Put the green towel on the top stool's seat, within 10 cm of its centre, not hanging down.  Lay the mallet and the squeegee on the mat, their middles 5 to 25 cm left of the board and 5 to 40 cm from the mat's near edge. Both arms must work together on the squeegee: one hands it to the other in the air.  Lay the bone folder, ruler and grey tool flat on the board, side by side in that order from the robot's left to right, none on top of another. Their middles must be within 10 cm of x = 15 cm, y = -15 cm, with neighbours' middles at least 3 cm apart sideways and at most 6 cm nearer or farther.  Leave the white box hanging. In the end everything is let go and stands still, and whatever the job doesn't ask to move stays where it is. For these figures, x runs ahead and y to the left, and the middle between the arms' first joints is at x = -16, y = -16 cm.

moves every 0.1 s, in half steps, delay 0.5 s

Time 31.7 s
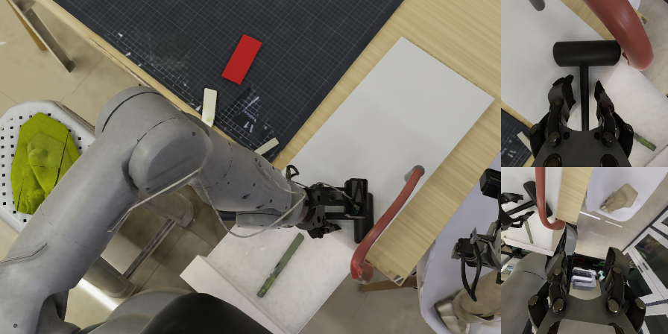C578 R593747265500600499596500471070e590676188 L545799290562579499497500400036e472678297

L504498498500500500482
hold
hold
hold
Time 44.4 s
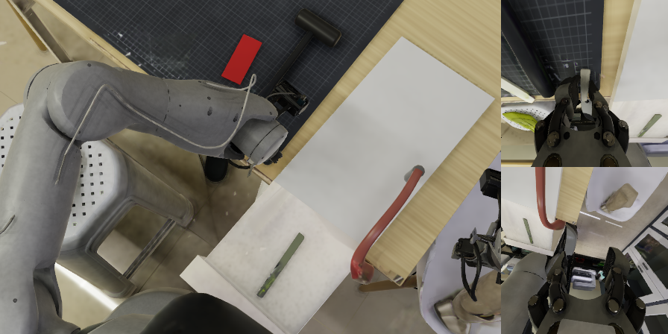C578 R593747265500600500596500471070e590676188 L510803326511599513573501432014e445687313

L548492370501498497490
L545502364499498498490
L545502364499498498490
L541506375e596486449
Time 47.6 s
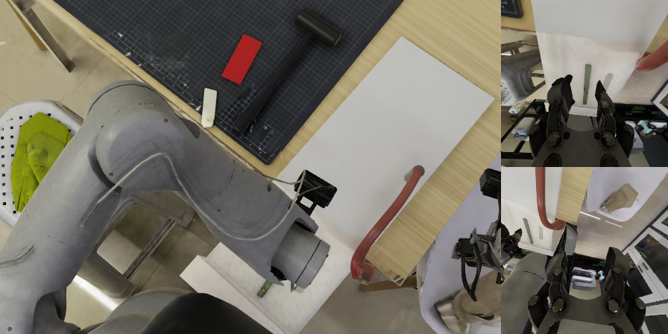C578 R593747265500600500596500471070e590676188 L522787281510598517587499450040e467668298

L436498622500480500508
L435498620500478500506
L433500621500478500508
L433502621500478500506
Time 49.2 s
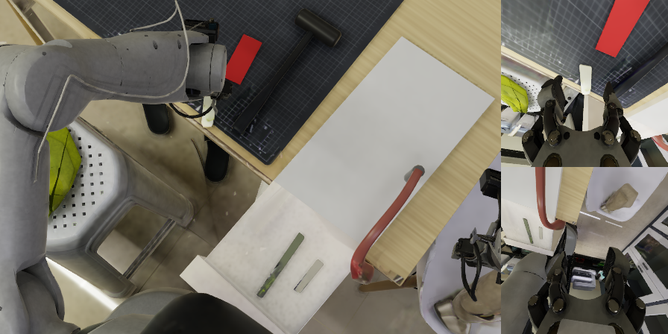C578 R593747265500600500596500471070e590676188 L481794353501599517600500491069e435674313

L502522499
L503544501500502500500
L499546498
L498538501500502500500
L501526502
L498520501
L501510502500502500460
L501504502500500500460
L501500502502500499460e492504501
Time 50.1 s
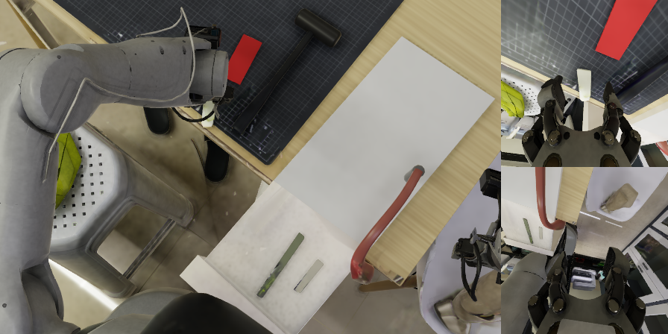C578 R593747265500600500596500471070e590676188 L481801353501599516600500490069e437678314

L498500501502500499462
L497500499500500500474
L497500499500500500477
L498500501500500500477
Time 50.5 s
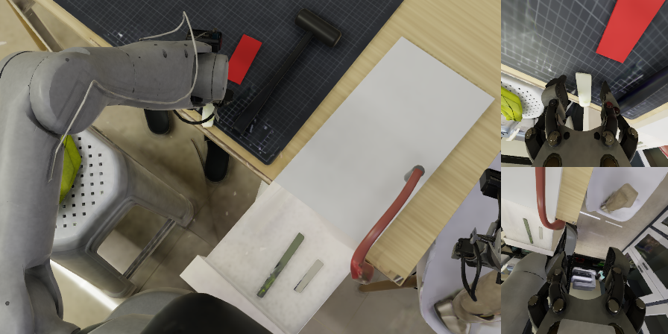C578 R593747265500600500596500471070e590676188 L481805353502599516599500490048e438681314

L498500501500500500477
hold
hold
hold
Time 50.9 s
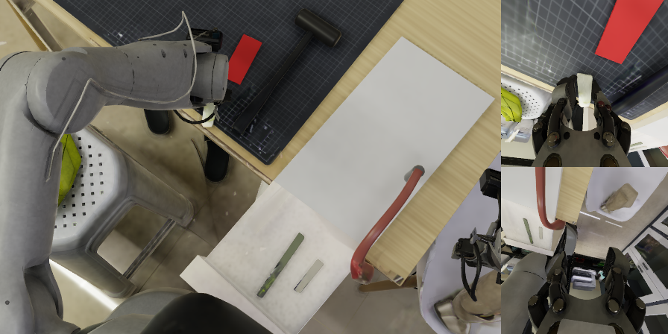C578 R593747265500600500596500471070e590676188 L481805354502599517599500490024e437681314

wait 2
L505482496
L509462492
L521436484500506500490
L531420476502512499490
L553418457504518498490
L569426437502520499490e499456487
L591452419501522497490e519480489
L600476410500522496490
L595492402501522497490
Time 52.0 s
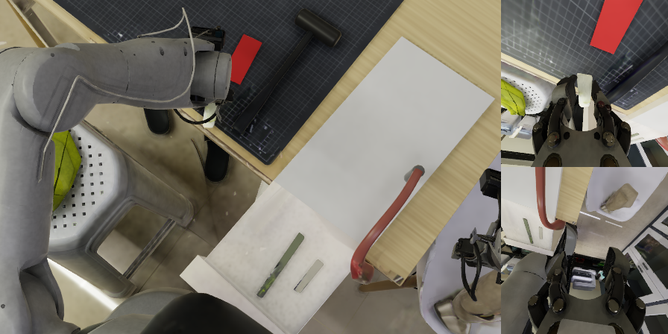C578 R593747265500600500596500471070e590676188 L483796351502599516599500487024e436675313

L588498398502522499490
L572502385502522499490
L558502378502522499490
L524504371500520500490
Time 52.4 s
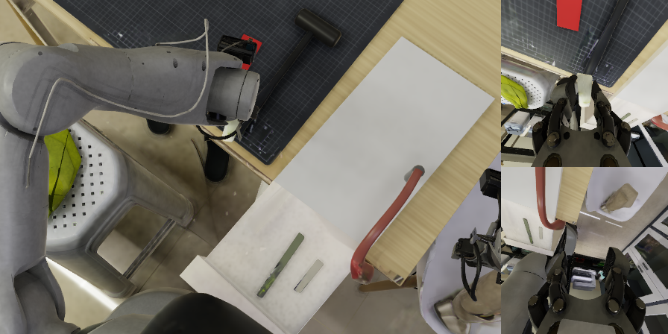C578 R593747265500600500596500471070e590676188 L497784338505598518597500474024e438668311

L504502369500520500490
L488520378498520501490e539492479
L488536392499520498490e550498474
L481552427503518501490
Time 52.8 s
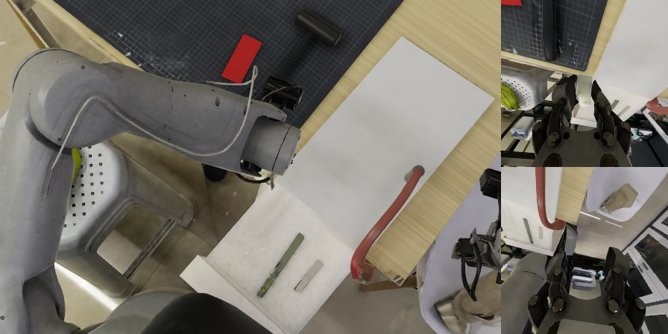C578 R593747265500600500596500471070e590676188 L513783317508598519592500460024e449668308

L485564445501516502490
L490558467501510502490
L494548481
L498536496e525516487
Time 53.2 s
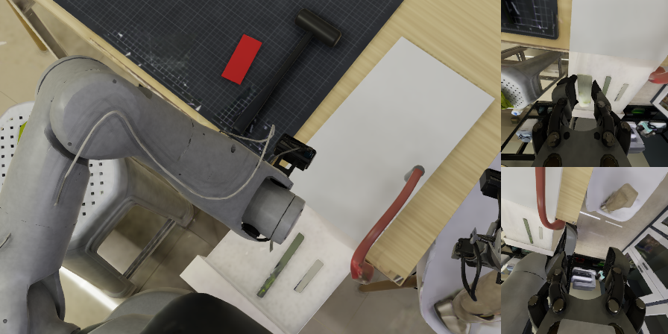C578 R593747265500600500596500471070e590676188 L515785294512598517586498449024e455668305

L497530499e523508488
L498514505503502501519
L502504504502502499519
L501500502500500500515
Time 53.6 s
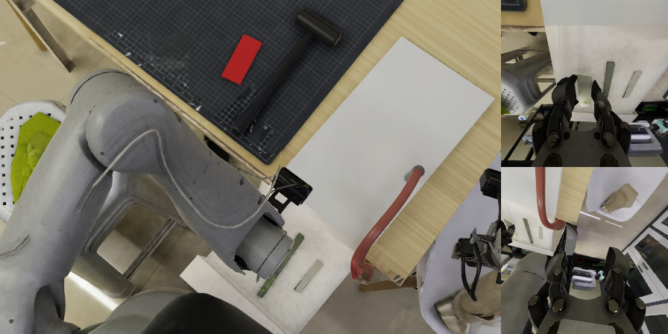C578 R593747265500600500596500471070e590676188 L513797282513598516580499440024e464674303

hold
hold
hold
hold
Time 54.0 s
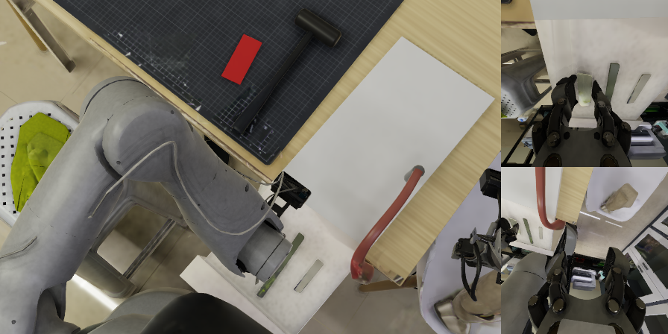C578 R593747265500600500596500471070e590676188 L512801281513598517580499440032e467676301

L498484505
L494466507
L488442512502500499500
L483426516503500497500
L474412535506500493500
L465408550508500492500
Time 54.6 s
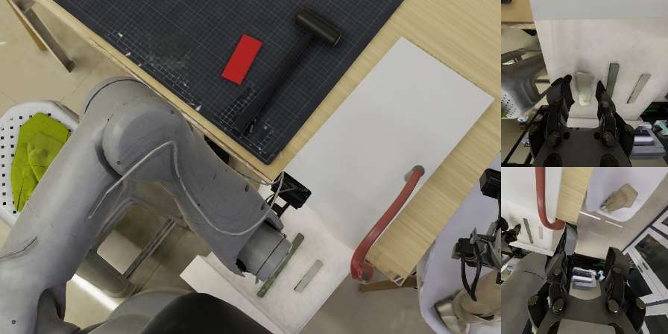C578 R593747265500600500596500471070e590676188 L512801281513598516580499440041e467676301

L453418573508500494500
L446432587508500494500e404436494
L440452598510498493500
L438466603510498493500
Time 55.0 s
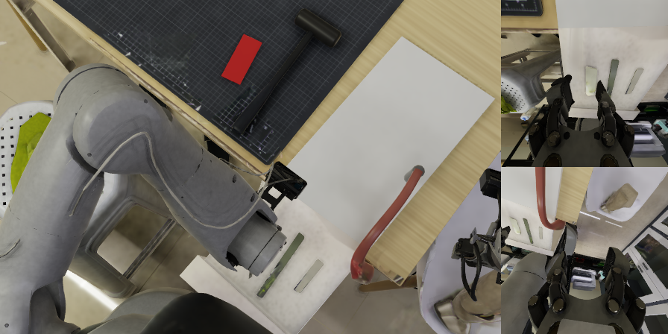C578 R593747265500600500596500471070e590676188 L509789285514597518580500440041e459666302

L436474604507498495500
L437476606507498495500
L438476608508496494500e410500498
L438476608508496494500e413506496
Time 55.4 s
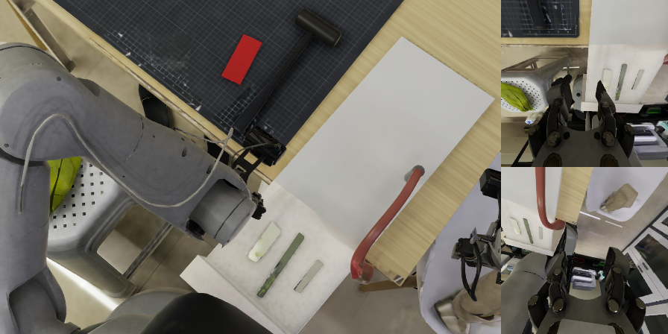C578 R593747265500600500596500471070e590676188 L500774300519595524579500439041e441652302

L447480593506496493500
L451480587507498495500
L460484568
L466486556504498498500
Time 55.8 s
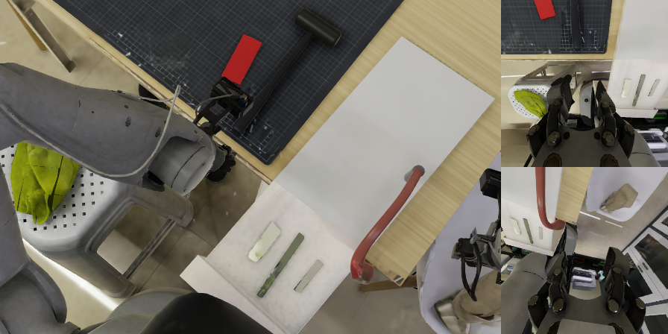C578 R593747265500600500596500471070e590676188 L487769321523593529579500438041e425647300

L484492529e478508501
L494498511e484510503
hold
hold
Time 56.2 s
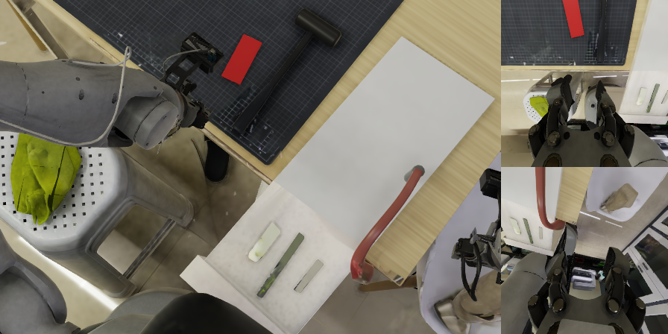C578 R593747265500600500596500471070e590676188 L477765339526591533579499439041e412648299

hold
hold
hold
hold
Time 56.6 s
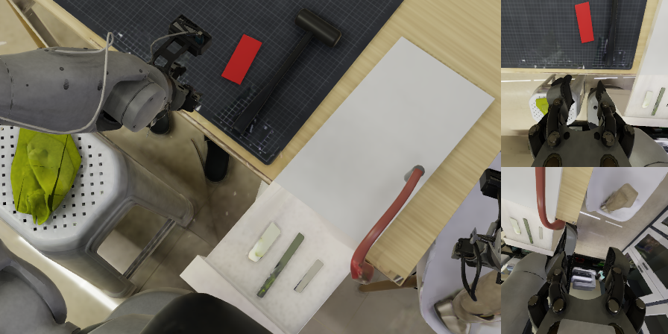C578 R593747265500600500596500471070e590676188 L474764344526590534580500439041e409649299

hold
hold
hold
hold
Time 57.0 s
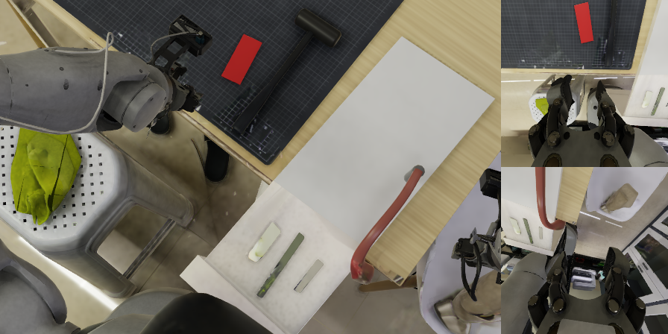C578 R593747265500600500596500471070e590676188 L474764344526590534580500439041e409649299

hold
hold
hold
hold
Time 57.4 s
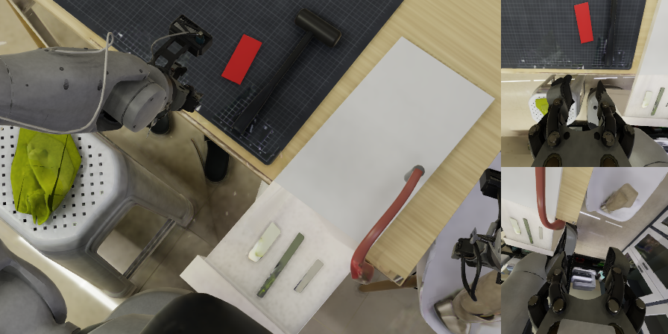C578 R593747265500600500596500471070e590676188 L474764344526590534579500439041e408649299

hold
hold
hold
hold
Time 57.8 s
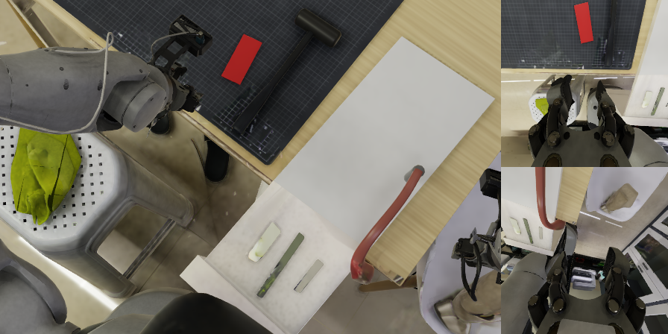C578 R593747265500600500596500471070e590676188 L474764344526590534579500439041e408649299

done
